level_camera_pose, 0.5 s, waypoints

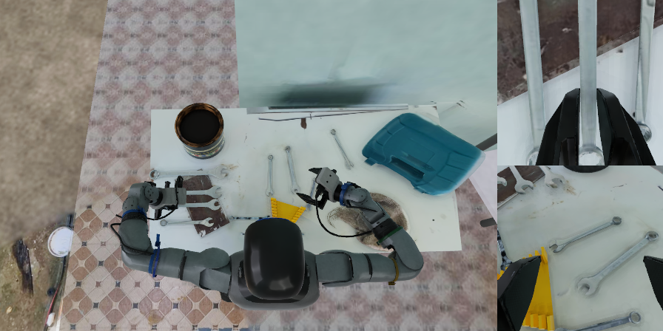R 174 993 282, -76 50 42, 49 2 87, 81. L -226 1070 230, 38 92 0, 0 0 -100, 12. Camera 1109, 0 95 32, 100 0 0
R543748321424550542549502587081 L443768308538592500500500400012

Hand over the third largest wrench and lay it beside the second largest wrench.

R543748321424550542549501587081 L442774306537593499501499400000
